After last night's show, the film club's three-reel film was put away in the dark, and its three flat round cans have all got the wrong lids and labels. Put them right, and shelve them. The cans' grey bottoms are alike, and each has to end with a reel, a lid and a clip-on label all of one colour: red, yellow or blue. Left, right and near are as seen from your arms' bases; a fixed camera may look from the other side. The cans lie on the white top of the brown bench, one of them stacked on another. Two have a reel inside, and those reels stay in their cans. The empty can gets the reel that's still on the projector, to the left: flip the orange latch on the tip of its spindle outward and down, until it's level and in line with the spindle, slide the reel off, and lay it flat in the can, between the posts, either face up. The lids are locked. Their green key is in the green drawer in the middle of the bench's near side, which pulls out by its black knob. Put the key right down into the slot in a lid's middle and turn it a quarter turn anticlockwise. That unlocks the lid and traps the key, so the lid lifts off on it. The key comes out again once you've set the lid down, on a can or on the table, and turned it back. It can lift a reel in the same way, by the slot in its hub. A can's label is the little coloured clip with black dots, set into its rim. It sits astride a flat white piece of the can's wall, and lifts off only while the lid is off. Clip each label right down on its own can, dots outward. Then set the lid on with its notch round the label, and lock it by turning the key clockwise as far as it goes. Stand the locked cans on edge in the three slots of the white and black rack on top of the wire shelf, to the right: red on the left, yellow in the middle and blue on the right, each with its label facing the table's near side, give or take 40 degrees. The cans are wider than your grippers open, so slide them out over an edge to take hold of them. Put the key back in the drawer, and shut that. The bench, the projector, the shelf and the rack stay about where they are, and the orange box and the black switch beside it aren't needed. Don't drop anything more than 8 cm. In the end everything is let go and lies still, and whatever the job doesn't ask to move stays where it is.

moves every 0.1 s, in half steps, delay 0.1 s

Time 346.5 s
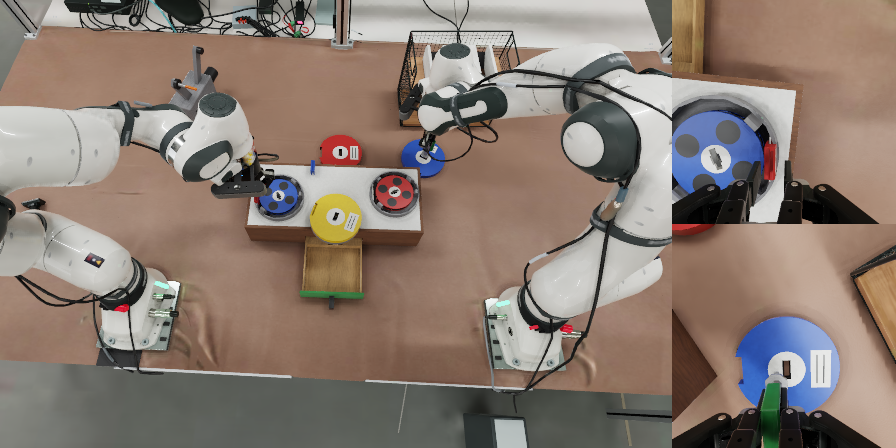C566 R573759429505600494551503586014e615623348 L446743381500600500400500494026e373611312

R504516522507496497490
R504516522507496497490
R504512522505498496490
R504506522
R503500521
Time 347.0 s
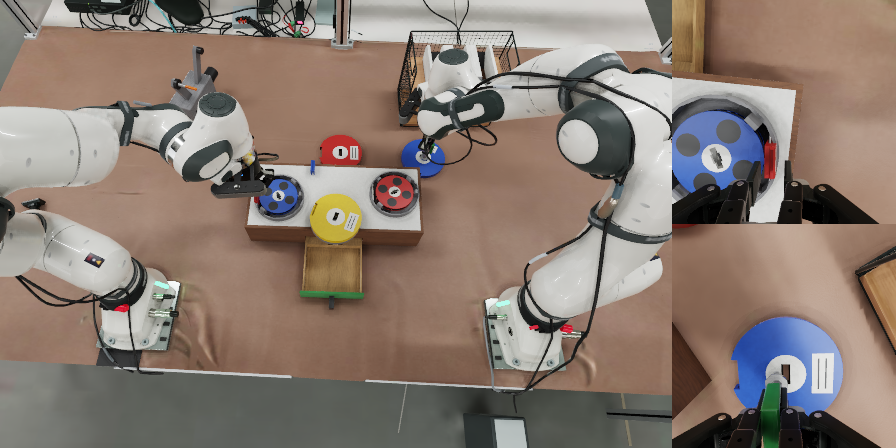C566 R574763429505600494550502586014e614625350 L446743381500600500400500494026e373611311

R502496523
R501494524506498499490
R501494524506498499490
R500494522
R501496517
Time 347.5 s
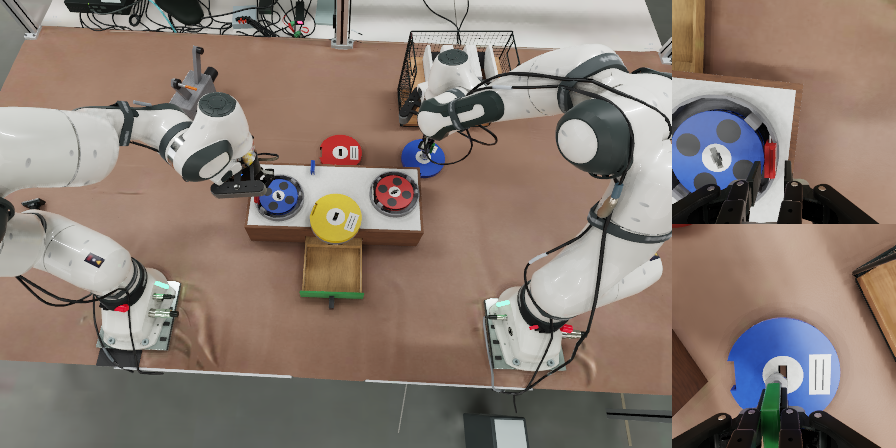C566 R574763430505600496550501587014e614625350 L446743381500600500400500494026e373611311

R499500512
R501502506
hold
hold
hold
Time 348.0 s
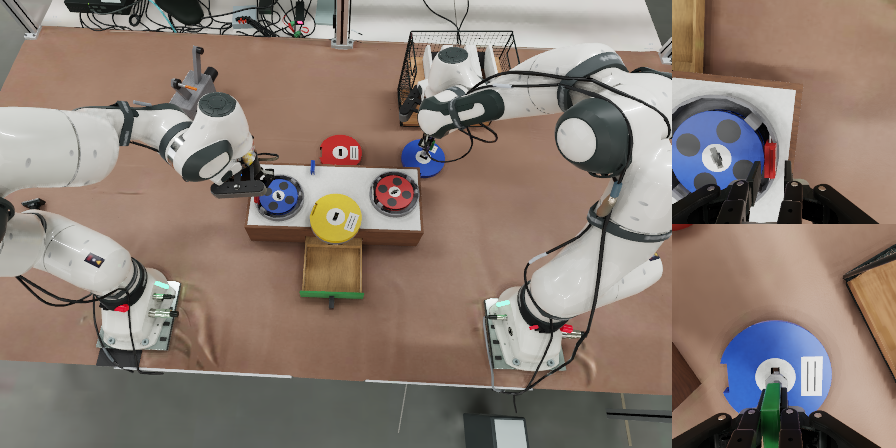C566 R574763432506600497550500587014e614625351 L446743381500600500400500494026e373611311

hold
R497498498
R497498498
hold
hold
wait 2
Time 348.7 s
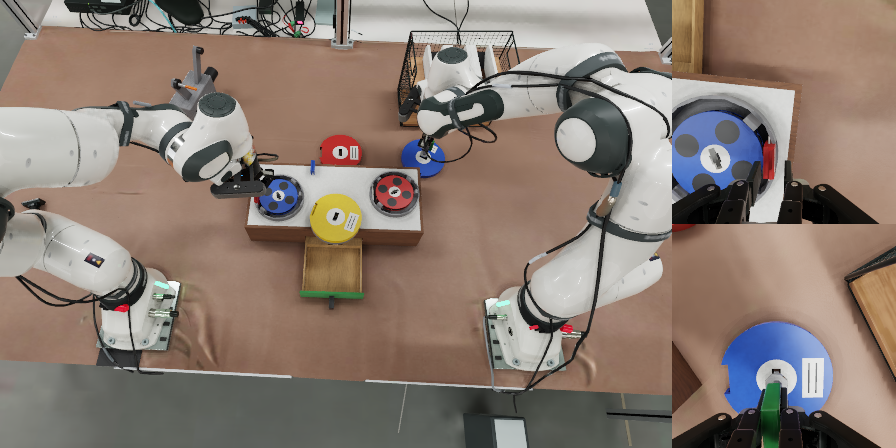C566 R574763432506600497550500587014e614625351 L446743381500600500400500494026e373611311

hold
R501506498 L506508499500502500500
R501512496 L508516496500504500500
R501514496500502500490 L511518495
R501518496 L509522497
R499520497 L512526501
R500520500 L512528503
R499520502502484501490 L511526505
